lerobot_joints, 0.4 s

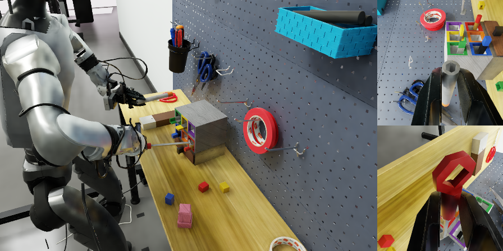R joints -35 -66 66 -18 -57 -17 4, 186 -56 117, 21 71 -67, 4 68 73, 17. L joints -11 66 -54 15 53 -16 61, 218 144 150, 67 -74 0, -1 -1 -100, 15. Camera 162 -711 605, 20 81 -55, 97 -24 0
{"right_j1.pos": -35.4, "right_j2.pos": -66.3, "right_j3.pos": 66.0, "right_j4.pos": -18.3, "right_j5.pos": -57.3, "right_j6.pos": -16.7, "right_j7.pos": 4.1, "right_grip.pos": 20, "left_j1.pos": -11.1, "left_j2.pos": 65.6, "left_j3.pos": -54.0, "left_j4.pos": 14.6, "left_j5.pos": 53.2, "left_j6.pos": -16.3, "left_j7.pos": 61.4, "left_grip.pos": 18}

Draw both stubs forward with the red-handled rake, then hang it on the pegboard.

{"right_j1.pos": -40.1, "right_j2.pos": -57.3, "right_j3.pos": 71.0, "right_j4.pos": -19.7, "right_j5.pos": -67.1, "right_j6.pos": -15.9, "right_j7.pos": 19.0, "right_grip.pos": 0, "left_j1.pos": -11.1, "left_j2.pos": 65.6, "left_j3.pos": -54.0, "left_j4.pos": 14.6, "left_j5.pos": 53.2, "left_j6.pos": -16.3, "left_j7.pos": 61.4, "left_grip.pos": 0}
